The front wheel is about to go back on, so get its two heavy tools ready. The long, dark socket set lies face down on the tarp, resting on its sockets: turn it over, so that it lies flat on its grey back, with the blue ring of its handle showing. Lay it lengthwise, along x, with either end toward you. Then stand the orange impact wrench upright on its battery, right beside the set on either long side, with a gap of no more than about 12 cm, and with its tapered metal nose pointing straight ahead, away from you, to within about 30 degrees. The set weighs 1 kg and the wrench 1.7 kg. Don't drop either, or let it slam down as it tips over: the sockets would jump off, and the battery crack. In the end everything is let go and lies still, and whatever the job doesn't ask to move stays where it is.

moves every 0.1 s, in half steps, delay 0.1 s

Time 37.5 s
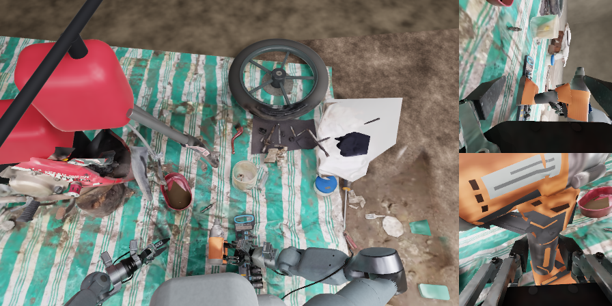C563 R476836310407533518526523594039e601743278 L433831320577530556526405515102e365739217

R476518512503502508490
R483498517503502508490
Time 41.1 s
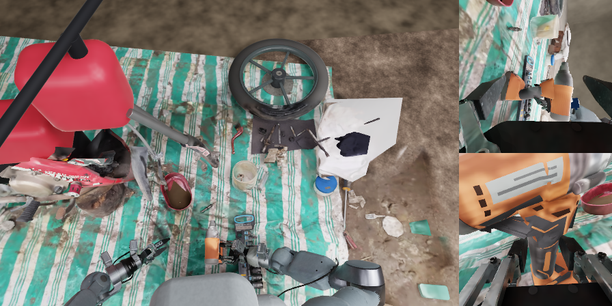C563 R469843314406527519525522594061e592755271 L433831320577530556526405515102e365739217

R515526489498500495518
R513524488498500495505
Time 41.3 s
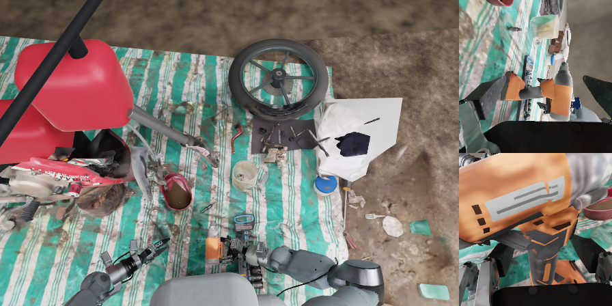C563 R470844314406528519525522594079e592756271 L433831320577530556526405515102e365739217

R509514493
R508508497
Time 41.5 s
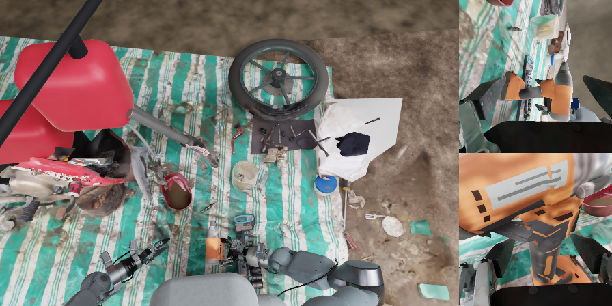C563 R470845313406529519525522594079e592756271 L433831320577530556526405515102e365739217

R505506498
R517500496
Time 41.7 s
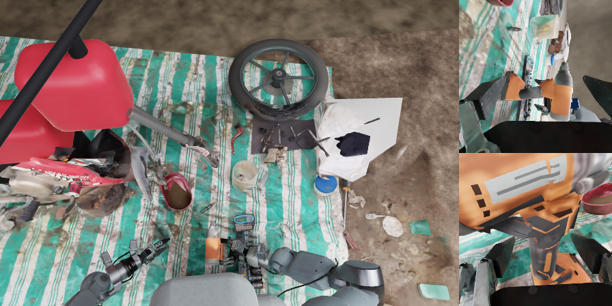C563 R471846313406529519525522594079e592756271 L433831320577530556526405515102e365739217

R530496494
R558490488
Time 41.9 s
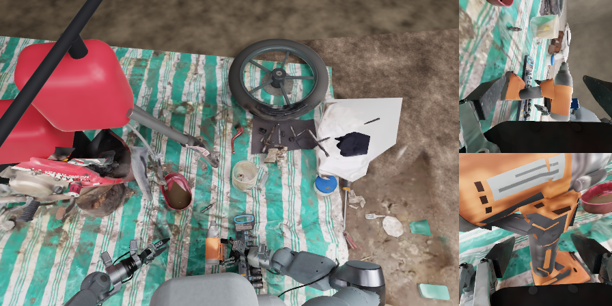C563 R473846313406529519525522594079e593755271 L433831320577530556526405515102e365739217

R577484483
R577486484e544476457
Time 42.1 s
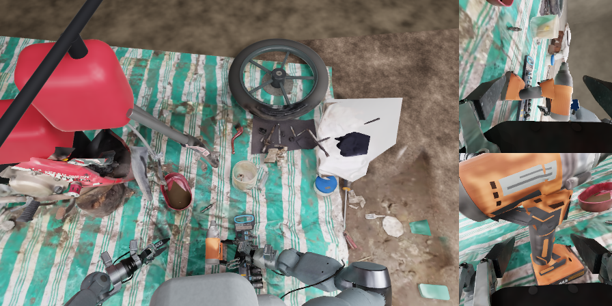C563 R479845311406529518525522594079e597752269 L433831320577530556526405515102e365739217

R563486488e534484455
R536486495
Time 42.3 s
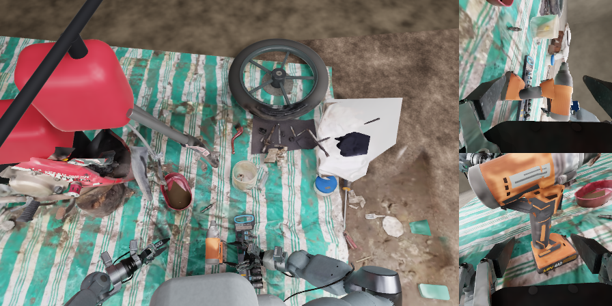C563 R487844309406530518525522594079e601750265 L433831320577530556526405515102e365739217

R524492499
R506492500
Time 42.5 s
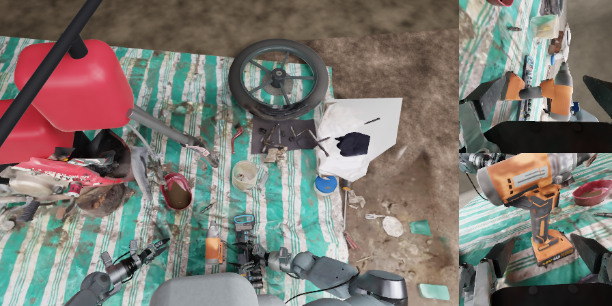C563 R491843308406530518525522594079e603749263 L433831320577530556526405515102e365739217

R502496501
R499496504
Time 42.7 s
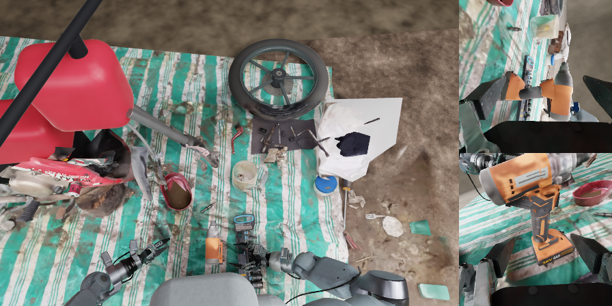C563 R492843308406530518525522594079e603748263 L433831320577530556526405515102e365739217

R499496504
R499496504
R499496504
R499496502
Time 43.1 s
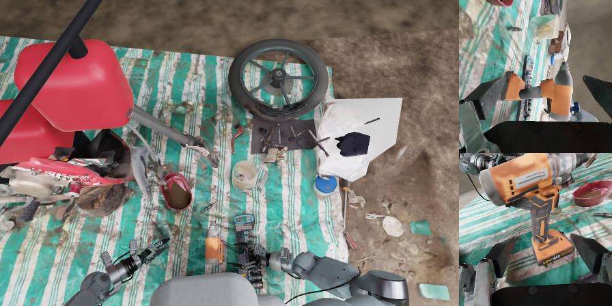C563 R492843308406530518525522594079e603748263 L433831320577530556526405515102e365739217

hold
hold
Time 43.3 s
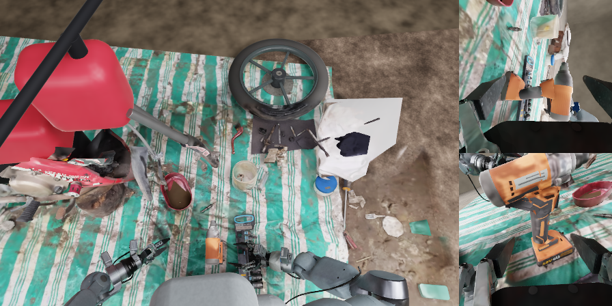C563 R491842308406529519525522594079e603748263 L433831320577530556526405515102e365739217

hold
hold
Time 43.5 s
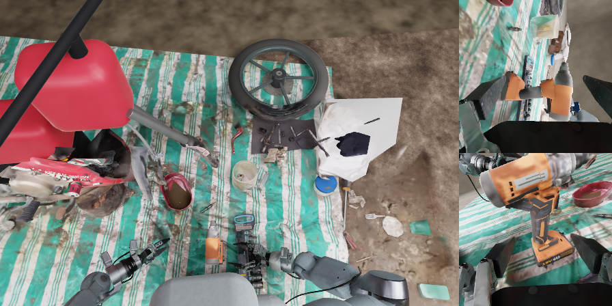C563 R491842309406529519525522594079e603748263 L433831320577530556526405515102e365739217

hold
hold
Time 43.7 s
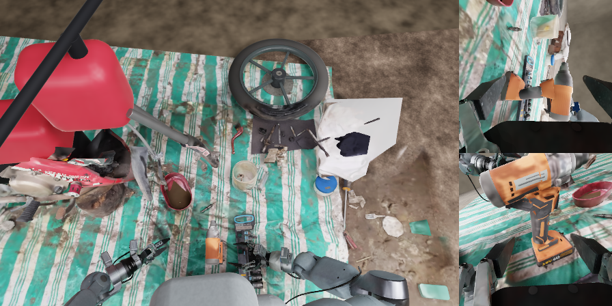C563 R491842309406529519525522594079e603748263 L433831320577530556526405515102e365739217

hold
hold
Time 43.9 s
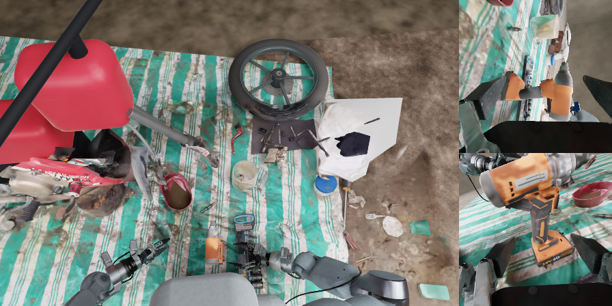C563 R491842309406529519525522594079e603748263 L433831320577530556526405515102e365739217

hold
hold
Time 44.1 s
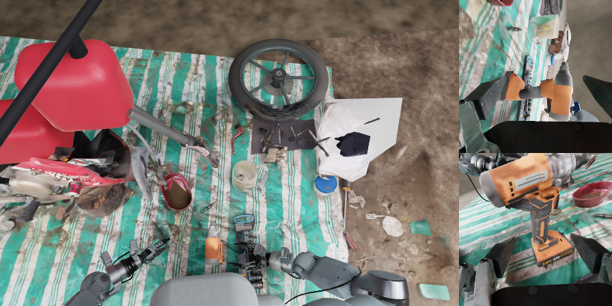C563 R491842309406529519525522594079e603748263 L433831320577530556526405515102e365739217

hold
hold
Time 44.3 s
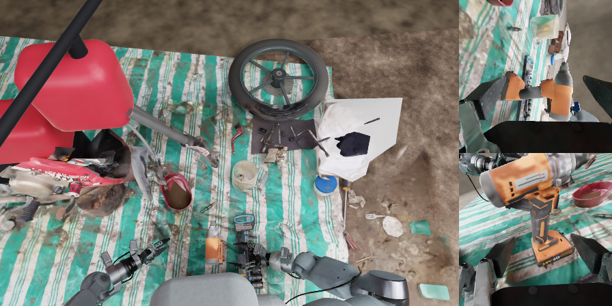C563 R491842309406529519525522594079e603748263 L433831320577530556526405515102e365739217

hold
hold
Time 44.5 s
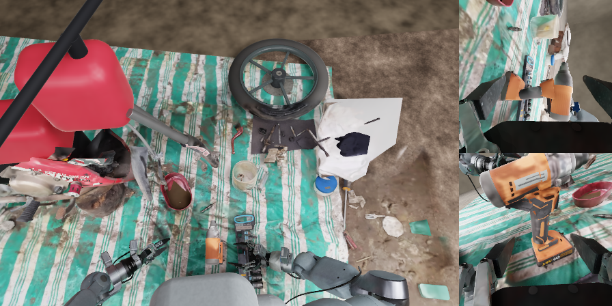C563 R491842309406529519525522594079e603748263 L433831320577530556526405515102e365739217

done
